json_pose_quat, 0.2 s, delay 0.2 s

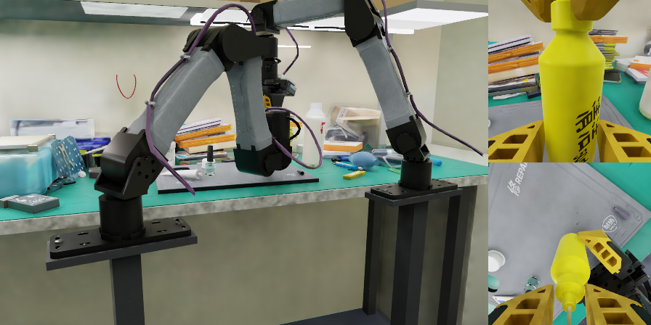R 318 -113 169, 0 -1 -100, -92 -39 0, 20. L 310 -108 85, 94 -35 1, -35 -94 -2, 36. Camera -582 382 238, 89 -42 -19, -43 -90 -1
{"right": {"position": [0.318, -0.113, 0.169], "rotation": [0.003, 0.833, -0.553, 0.001], "gripper": 0.020}, "left": {"position": [0.310, -0.108, 0.085], "rotation": [0.117, 0.692, -0.132, 0.700], "gripper": 0.036}}

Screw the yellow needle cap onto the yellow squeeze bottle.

{"right": {"position": [0.318, -0.113, 0.170], "rotation": [-0.003, 0.830, -0.558, 0.000], "gripper": 0.009}, "left": {"position": [0.312, -0.106, 0.087], "rotation": [0.121, 0.692, -0.121, 0.701], "gripper": 0.026}}
